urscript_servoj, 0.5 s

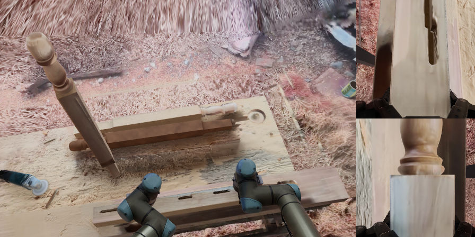R joints 84 -90 125 -125 -92 -95, 426 -291 104, -1 -3 -100, -100 2 1, 76. L joints 43 -82 112 -109 -80 43, 433 169 117, 0 27 -96, 100 -1 -1, 77. Camera 0 -1 1483, 55 -4 -83, -16 -99 -5
servoj([1.4609, -1.5786, 2.1892, -2.1842, -1.6009, -1.6556]) # right
rq_move(32) # right
servoj([0.7493, -1.4288, 1.9555, -1.8979, -1.4000, 0.7579]) # left
rq_move(32) # left

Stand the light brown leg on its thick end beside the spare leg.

servoj([1.4666, -1.5863, 2.1795, -2.1773, -1.6080, -1.6499]) # right
rq_move(148) # right
servoj([0.7508, -1.4376, 1.9514, -1.8984, -1.3982, 0.7591]) # left
rq_move(149) # left
